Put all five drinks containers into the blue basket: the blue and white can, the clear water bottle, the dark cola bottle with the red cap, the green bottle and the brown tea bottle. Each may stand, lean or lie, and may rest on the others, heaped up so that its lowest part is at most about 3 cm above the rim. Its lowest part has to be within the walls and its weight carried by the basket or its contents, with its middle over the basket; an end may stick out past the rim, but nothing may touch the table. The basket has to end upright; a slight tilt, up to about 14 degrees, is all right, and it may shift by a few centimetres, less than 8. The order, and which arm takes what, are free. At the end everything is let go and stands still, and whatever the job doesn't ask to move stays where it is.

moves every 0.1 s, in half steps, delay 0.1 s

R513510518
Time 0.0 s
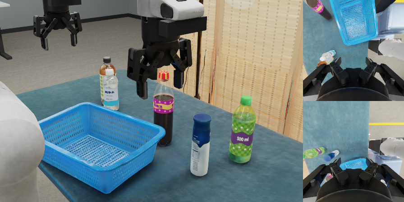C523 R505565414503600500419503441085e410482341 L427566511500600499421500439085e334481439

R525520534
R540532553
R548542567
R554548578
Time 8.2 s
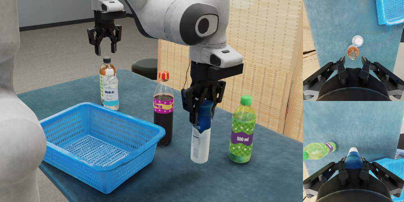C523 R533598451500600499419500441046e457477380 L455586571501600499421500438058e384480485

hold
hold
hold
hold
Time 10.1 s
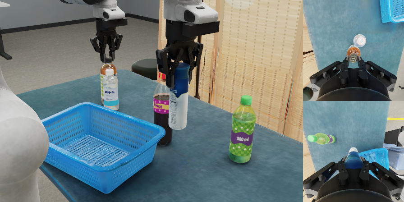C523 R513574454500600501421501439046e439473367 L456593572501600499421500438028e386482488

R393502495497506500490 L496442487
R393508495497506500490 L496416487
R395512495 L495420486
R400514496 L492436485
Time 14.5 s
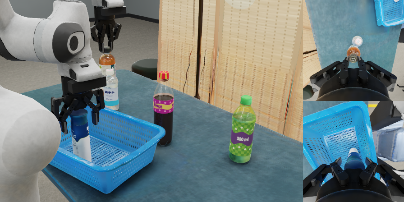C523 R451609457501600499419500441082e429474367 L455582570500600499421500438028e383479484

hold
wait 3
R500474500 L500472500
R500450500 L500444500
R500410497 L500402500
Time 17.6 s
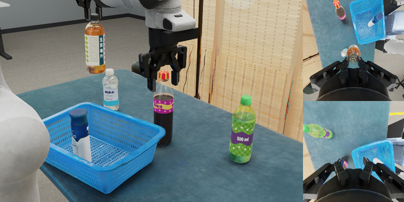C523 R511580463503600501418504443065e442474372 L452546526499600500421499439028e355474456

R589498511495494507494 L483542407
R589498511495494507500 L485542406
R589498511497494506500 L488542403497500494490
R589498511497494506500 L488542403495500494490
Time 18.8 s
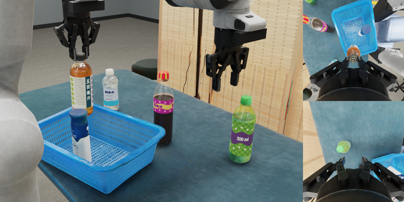C523 R553581467503600501418503443058e467483387 L446569489499600502420500439028e340478444

R560502513497494506500 L499578482496498496490
R553502511497494506500 L502576487494498497490
R543502509496494504500 L506566489494498497490
R536502507497494503500 L511560488493498498490
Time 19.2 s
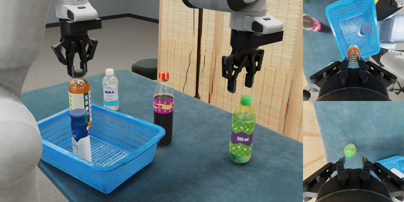C523 R561583468502600501418502443058e473486390 L445579488500600502420502439028e340478444

R525504507497494503500 L513550488493498498490
R518506505498494504500 L513542488493498498490
R508506503498492504500 L513536488493498498490
R503508500498492504500 L512530489494498497490
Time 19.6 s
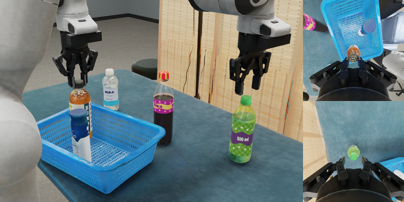C523 R566585469503600500418502443058e477489392 L445587488500600502420501439028e343477446

R499502501498494504500 L512526489494498497490
R496496501498494504500 L512524489496498498490
R496492501499494501500 L512516489494498500490
R496490501499494501500 L512514489494498500490
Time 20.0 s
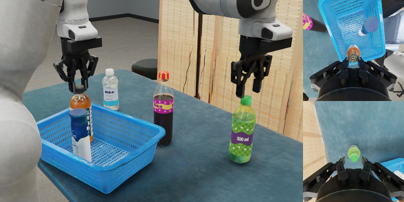C523 R567587469502600500418501443058e478490393 L445591488500600502420502440028e346476447

R496490501499494501500 L512512489494498500490
R496490501499494501500 L510508491494498500490
R494492500 L510508491494498500490
R494494500 L512506495494498500530
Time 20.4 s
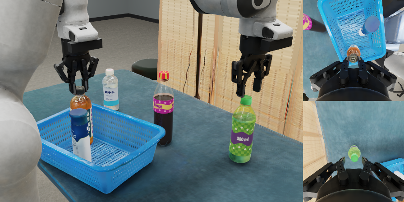C523 R567586469502600500419501441058e478490393 L445592488501600502420502440028e346476447

R494496500 L513504499494498500530
R494498500 L513504499494498500530
R496498501 L510504499494498500523
L509504498493498501514
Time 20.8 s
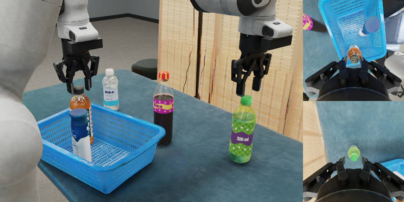C523 R566585469502600499420501440058e478490393 L445591488501600503420503440053e346476447

L509504498493498501505
L509504498493498501500
L509504498493498501500
L507506499493498501500
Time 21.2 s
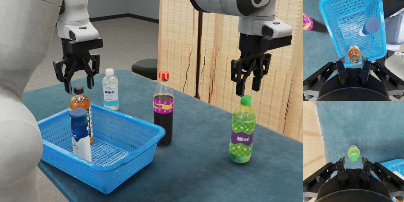C523 R566585469502600499420501441058e478490393 L446591488502600502421502439058e347476447

L504506499
L501504501
hold
hold
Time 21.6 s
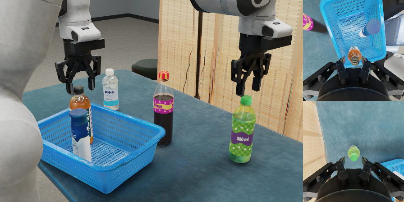C523 R566585469501600499420501441058e478490393 L447592488501600500421501438058e348475448

hold
hold
L497498497
L496498498
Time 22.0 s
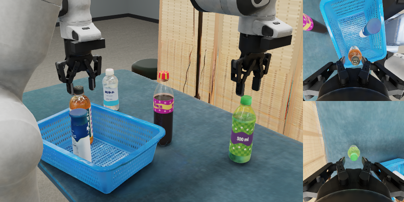C523 R566585469501600499419501441058e478490393 L447592488501600499421500439058e348475448

L496498498
L496498498
L496498498
R499518499 L497474500
R497534497 L497450503
R497546497 L504432526
R500554500 L509424549
R506544503 L506446546
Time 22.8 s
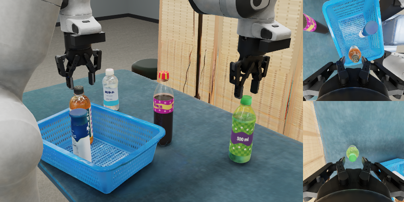C523 R565588468500600498419499441058e478490393 L447586489501600498421500439058e347476447

R508534506503500497460 L507472564
R510522505503500497460 L509494575
R511514506503500497460 L512508591504500504500
R510508508503500497460 L518516603505502506500
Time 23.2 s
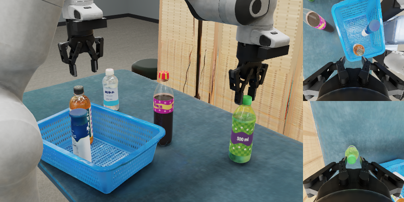C523 R565591468500600498419498441035e479491394 L448580498503600498421501438058e348476448

R508506506503500497465 L523520609505502506500
R507504505503500497472 L529522609506502503500
R507490505503500497472 L531524609506502503500
R507476505503500497472 L533524611506502503500
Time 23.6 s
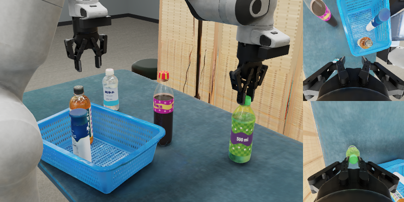C523 R565591468500600498419499441029e479491394 L450582512502600497422500438058e356474454

R507452505 L533524611506502503500
R507426505 L534524612507502502500
R507428505 L533524611507502502500
R504438502 L531524612507504502500
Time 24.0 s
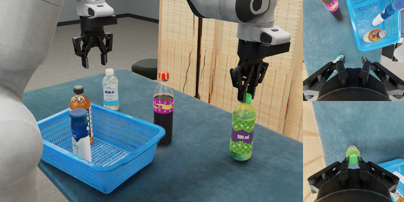C523 R565587468500600499419500441029e478490393 L453584526502600497422499437058e364473462

R503458500 L531526609507504502500
R501474501 L531526609507504502500
R501482501 L530526602507502502500
R503482500 L529526595508502503500
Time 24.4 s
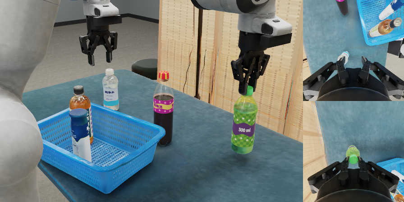C523 R565584468501600499419500441029e477489392 L455585538502600496422500438058e371474469

R503482500 L525522569508504503500
R501484501 L522520561508504503500
R501490501 L520518555507504502500
R500496500 L516514548507502502500
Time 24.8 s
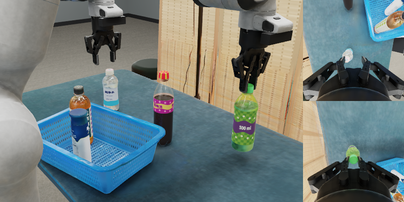C523 R566582469501600500419501441029e477489392 L457588547502600496422499438058e377476475

L515516546507502502500
L514516542507502502500
L514516536507502502500
L513520532507502502500
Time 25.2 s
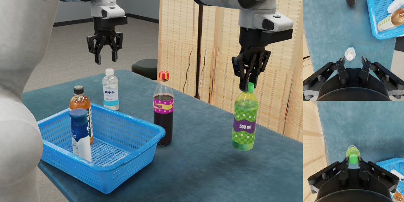C523 R566581469501600500419501441029e477489392 L458589552502600496422499438058e379477478

L513522529507504502500
L510522526507504502500
L510524523507502502500
L510524520508502500500
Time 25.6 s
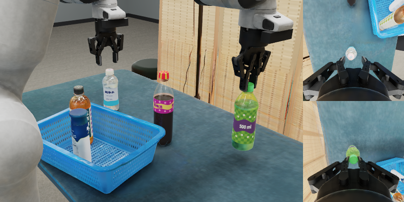C523 R566581469501600500419501441029e477489392 L458591553501600496422498438058e380478479

L509520519508502500500
L509516516508502500500
L508512515508502500500
L508510515508502500500
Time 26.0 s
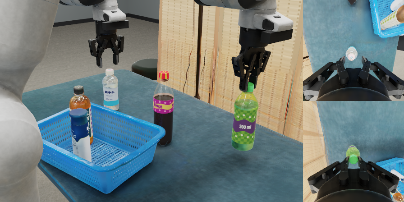C523 R566582469501600499419500441029e477489392 L458592554501600496422499438058e381478480

L508508515508502500500
L506508513508502500500
L505508512507502502500
L503506506
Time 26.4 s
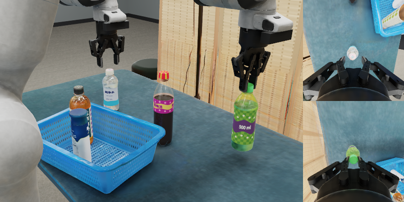C523 R566582468501600499419500441029e477489392 L459593555501600499421500439058e382478481

L504504502
hold
L503498497
L504498496
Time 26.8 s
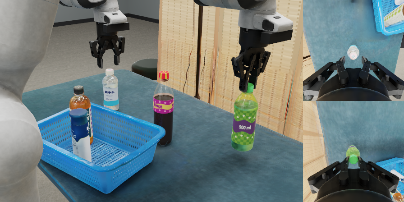C523 R566582468501600499419500441029e477489392 L459593556501600500421501439058e382478481

L503498497
hold
hold
hold
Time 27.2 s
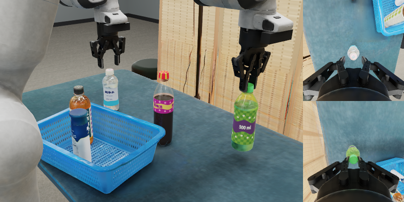C523 R566582468501600499419500441029e477489392 L459593555501600500421501439058e382478481

hold
R494476500 L500514497
R490454498 L500530497
R468432494 L500540497
R448416488 L499546496
R447428486 L497538494
R432436478 L496526496500500500460
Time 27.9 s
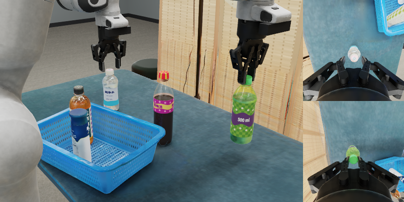C523 R562573469502600501420502440029e473486390 L460598556501600500421500439058e384479483

R419448473 L495516494500500500460
R405458470496504501490 L495506494500500500460
R394462466496504501490 L495502494500500500460
R390464465496506501490 L495500494500500500464
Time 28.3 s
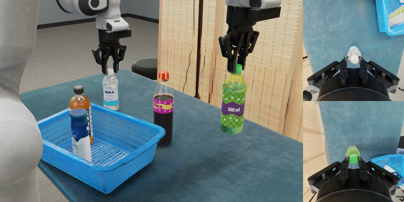C523 R553567468502600501421502439029e466482386 L460599556500600500421500439029e385480484

R387466462496506501490 L495498494499500499472
R387468459496506501490 L495484494499500499472
R387472459 L495470494499500499472
R387474459 L495444494
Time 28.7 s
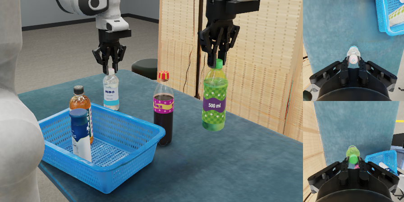C523 R541564465501600500421501439029e457478381 L460599556500600500421500439028e385480483

R390478459 L495418494
R390480459 L493422493
R392480458 L493438493
R390482456 L492460491
